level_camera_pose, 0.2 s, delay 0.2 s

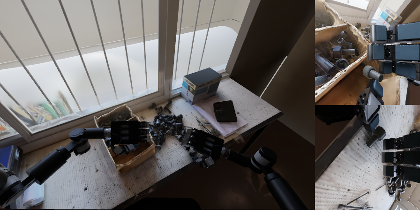R 187 765 394, -5 97 23, 44 23 -87, 40, tips -111 -65 131, -108 -111 133, -82 -126 129, -61 -148 125. L -85 674 415, 9 87 48, 77 -37 53, 0, tips -116 73 123, -96 95 116, -54 88 105, -34 107 96. Base. Camera 779, 0 71 71, 100 0 0
R547691349495597523544523413040t500500500i500500500m500500500r500500500 L479668354509587548577463553000t500500500i500500500m500500500r500500500 B500500500

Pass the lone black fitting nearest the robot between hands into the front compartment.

R547692349495597524544524413011t498496496i507509491m518525487r518527486 L479675354i500500501 B500500499
